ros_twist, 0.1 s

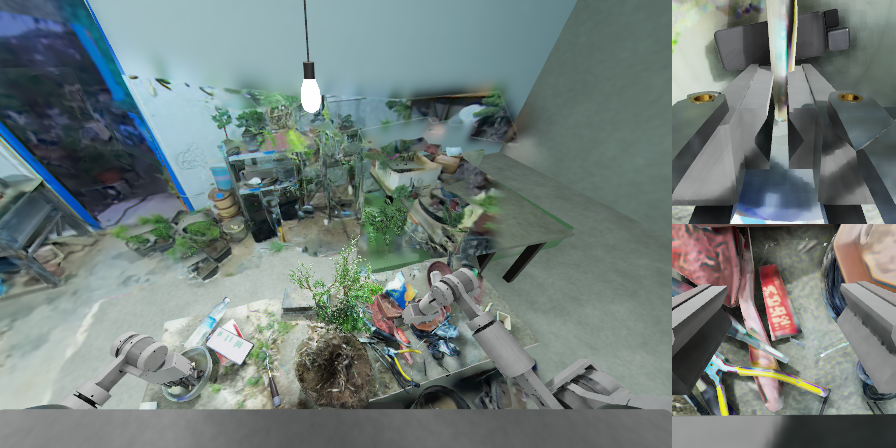R 486 -279 113, 21 -1 -98, 13 -99 4, 55. L 312 499 43, 0 -1 -100, 29 -96 1, 6. Base. Camera 105 0 978, 73 0 -68, 0 -100 0

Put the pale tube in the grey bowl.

right_twist: {linear: {x: 0.000, y: 0.000, z: 0.000}, angular: {x: 0.00, y: 0.00, z: 0.00}}
right_gripper: {position: 0.055}
left_twist: {linear: {x: 0.000, y: 0.000, z: 0.000}, angular: {x: 0.00, y: 0.00, z: 0.00}}
left_gripper: {position: 0.002}
cmd_vel: {linear: {x: 0.000, y: 0.000}, angular: {z: 0.00}}
